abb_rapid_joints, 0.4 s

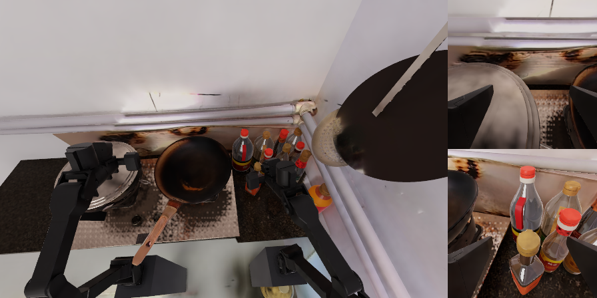R joints 14 54 51 -24 0 0, 319 -232 269, 86 22 -46, 24 -97 0, 84. L joints -1 68 81 -42 -1 0, 357 307 358, 87 0 -49, 0 -100 0, 86. Camera -60 -62 885, 62 -3 -79, -6 -100 -2
T_ROB_R: MoveAbsJ [13.8,54.4,50.9,-23.7,-0.3,-0.1], vmax, fine, tool0;
T_ROB_R: g_MoveTo 83.7;
T_ROB_L: MoveAbsJ [-0.7,68.1,80.6,-41.8,-0.7,-0.2], vmax, fine, tool0;
T_ROB_L: g_MoveTo 86.0;

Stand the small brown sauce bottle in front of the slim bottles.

T_ROB_R: MoveAbsJ [13.6,51.6,48.0,-23.2,-0.5,-0.2], vmax, fine, tool0;
T_ROB_R: g_MoveTo 84.3;
